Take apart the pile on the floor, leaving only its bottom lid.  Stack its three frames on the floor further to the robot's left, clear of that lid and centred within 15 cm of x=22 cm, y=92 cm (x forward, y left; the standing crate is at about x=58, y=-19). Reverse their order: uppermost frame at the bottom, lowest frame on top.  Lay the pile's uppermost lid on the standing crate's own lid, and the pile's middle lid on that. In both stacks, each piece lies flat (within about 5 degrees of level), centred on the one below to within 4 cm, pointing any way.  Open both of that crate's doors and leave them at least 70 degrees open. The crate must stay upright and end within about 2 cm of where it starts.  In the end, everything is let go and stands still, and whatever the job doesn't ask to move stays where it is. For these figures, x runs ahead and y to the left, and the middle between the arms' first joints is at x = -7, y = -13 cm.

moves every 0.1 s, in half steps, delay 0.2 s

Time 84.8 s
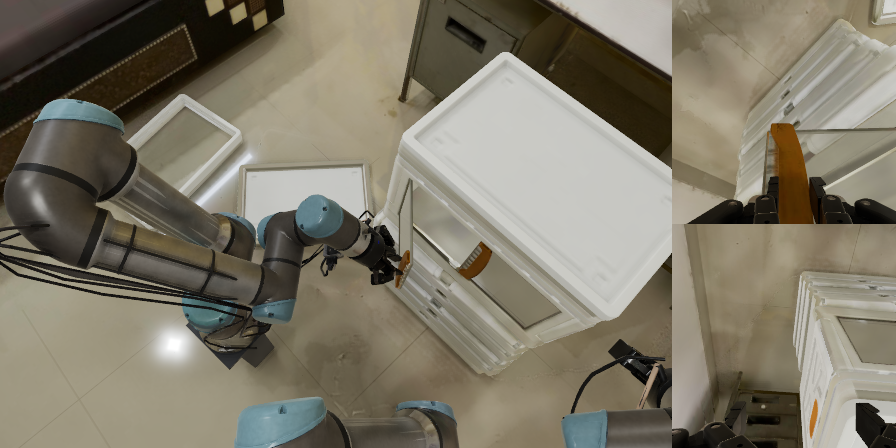C566 R624683276534587536426500567087 L535745340557582494514497599028

L413500534498560501490
L416500539500558500490
L422498542500556500490
L428498543500554500490
L440498540500546500490
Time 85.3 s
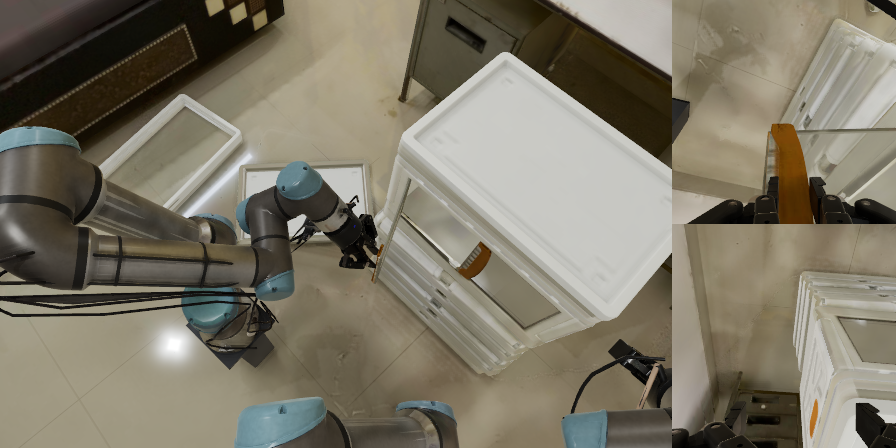C566 R624683276534587536426500567087 L522745345551582476544498590028

L450498536500540500490
L463498528500530500490
L473498522500522500490
L482498513500514500490
L491500508500508500490
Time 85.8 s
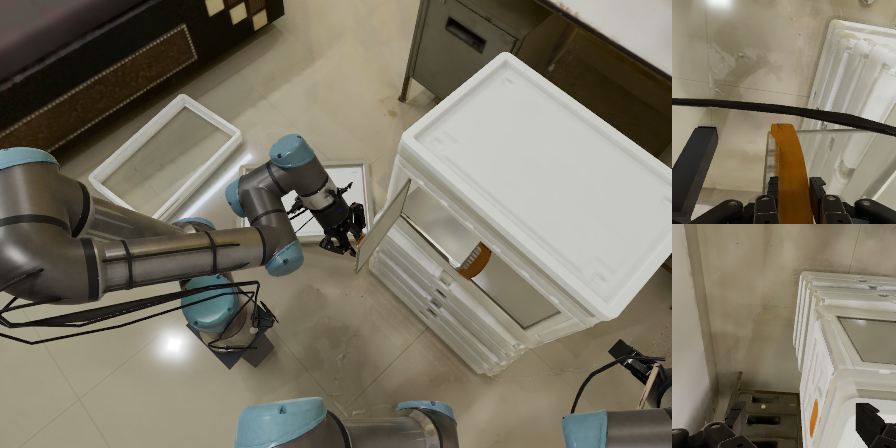C566 R624683276534587536426500567087 L514745351545583466563498578028

L495500503
hold
hold
hold
R493506507 L498500501498500501522
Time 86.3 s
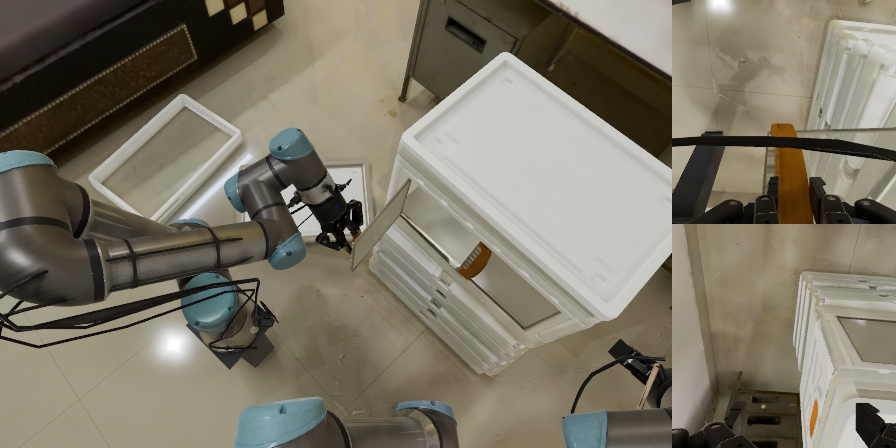C566 R624683276534587536426500567087 L513745352544583465565498576028

R486514511 L498500501498500501522
R464534530 L490494506498500501522
R444552547 L482490513500500500522
R419574567 L469476529500500500519
R401592583 L457460544502500499505
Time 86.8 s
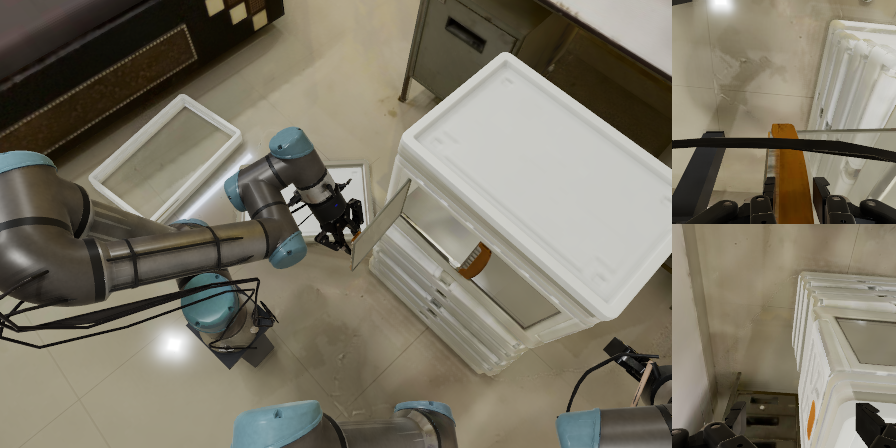C566 R621685278534587536426500567087 L512745352543583464565499576049

R387604595 L450432563500500500520
R380612602 L446408576500500500520
R379616607502502499500 L450392581500500500531
R381618611 L452384582500500500530
R386620615505504497500 L463400568502500499521
